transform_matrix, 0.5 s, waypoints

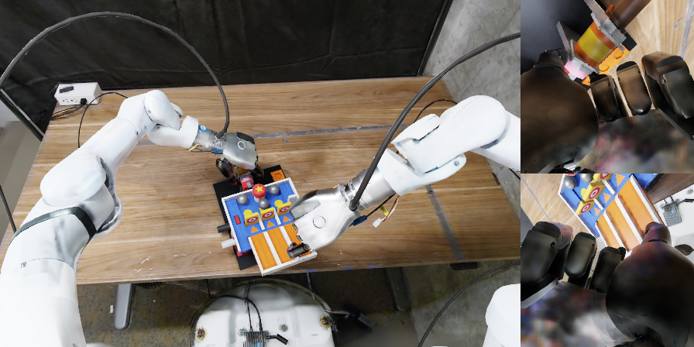R 282 -82 251, 26 6 -96, 24 -97 0, 43, tips -21 -139 240, -20 -192 241, 3 -143 142, 23 -147 143, 40 -148 124. L 540 27 80, 1 -6 -100, 23 -97 6, 32, tips -44 146 232, -44 188 232, -19 151 138, 1 153 133, 18 163 120. Camera 34 36 875, 55 -5 -83, -10 -100 0
right matrix: 0.934 0.243 0.261 0.282 0.235 -0.970 0.063 -0.082 0.269 0.002 -0.963 0.251; gripper: 0.043; thumb: -0.021 -0.139 0.240; index: -0.020 -0.192 0.241; middle: 0.003 -0.143 0.142; ring: 0.023 -0.147 0.143; little: 0.040 -0.148 0.124
left matrix: 0.973 0.230 0.015 0.540 0.230 -0.971 -0.059 0.027 0.001 0.060 -0.998 0.080; gripper: 0.032; thumb: -0.044 0.146 0.232; index: -0.044 0.188 0.232; middle: -0.019 0.151 0.138; ring: 0.001 0.153 0.133; little: 0.018 0.163 0.120

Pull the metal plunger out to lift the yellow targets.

right matrix: 0.934 0.245 0.260 0.282 0.237 -0.970 0.064 -0.082 0.268 0.002 -0.963 0.251; gripper: 0.045; thumb: -0.021 -0.140 0.240
left matrix: 0.973 0.231 0.018 0.542 0.232 -0.971 -0.057 0.027 0.004 0.059 -0.998 0.080; gripper: 0.048; thumb: -0.047 0.140 0.234; index: -0.046 0.194 0.233
